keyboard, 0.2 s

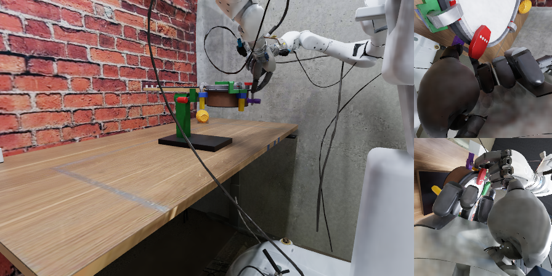R 206 -98 933, -1 48 -88, 88 -42 -23, 26, tips -64 -145 228, -60 -178 227, -30 -140 134, -6 -137 139, 10 -146 127. L 171 18 862, -38 85 35, 51 -13 85, 16, tips -56 157 216, -55 181 216, -28 153 120, -7 157 116, 12 161 110. Camera 242, 0 22 98, 100 0 0

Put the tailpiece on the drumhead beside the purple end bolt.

R> z3 L> d8 r7 s5 z3
